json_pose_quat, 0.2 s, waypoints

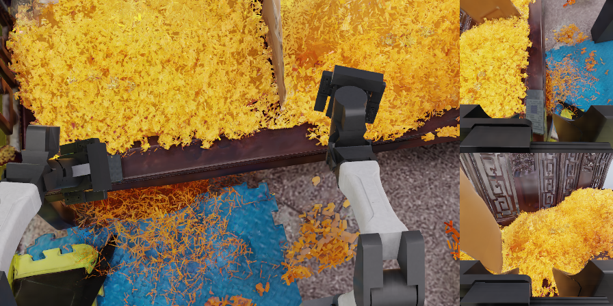R 458 -399 479, 86 -36 -36, -38 -92 1, 74. L 402 174 402, 28 -53 -80, -94 1 -33, 73. Camera -71 -56 1562, 37 -6 -93, -17 -99 0
{"right": {"position": [0.458, -0.399, 0.479], "rotation": [0.114, 0.808, -0.158, 0.556], "gripper": 0.074}, "left": {"position": [0.402, 0.174, 0.402], "rotation": [0.077, 0.634, -0.706, 0.306], "gripper": 0.073}}

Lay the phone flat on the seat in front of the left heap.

{"right": {"position": [0.459, -0.399, 0.479], "rotation": [0.109, 0.810, -0.155, 0.555]}, "left": {"position": [0.400, 0.174, 0.410], "rotation": [0.066, 0.634, -0.704, 0.311], "gripper": 0.074}}
